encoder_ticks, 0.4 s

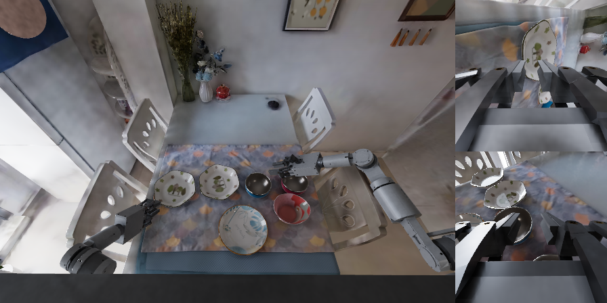R joints 112 -73 -85 -68 67 67 -60, 630 -204 141, 33 70 -64, 87 -48 -9, 35. L joints 112 113 -76 -110 26 44 -101, 454 299 118, 68 -19 -70, 68 -18 71, 20. Torso joints 54. Base. Camera 106 -3 875, 65 1 -76, 1 -100 -1
3326,1214,1083,1273,2811,2805,1362,35,3317,3336,1187,797,2342,2552,901,20,54,0,0,2048

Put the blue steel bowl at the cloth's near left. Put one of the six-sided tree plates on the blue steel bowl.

3326,1213,1083,1277,2811,2802,1357,36,3317,3336,1187,801,2344,2549,897,22,44,0,0,2048
